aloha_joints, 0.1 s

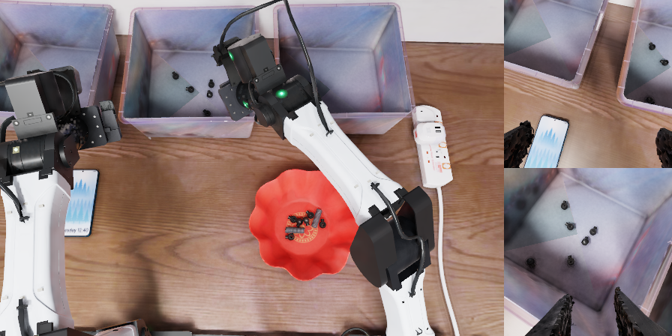R joints 34 128 119 -40 -1 -1, 496 79 193, 54 36 -76, 57 -82 1, 29. L joints 13 85 77 -43 2 0, 390 345 250, 62 15 -77, 23 -97 0, 89. Camera 57 45 914, 35 0 -94, 2 -100 1
[0.223, 1.479, 1.338, -0.744, 0.032, -0.001, 0.99, 0.600, 2.239, 2.078, -0.695, -0.016, -0.015, 0.33]

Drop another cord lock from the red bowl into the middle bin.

[0.223, 1.479, 1.338, -0.744, 0.032, -0.001, 1.00, 0.597, 2.054, 1.906, -0.748, -0.031, -0.056, 0.26]
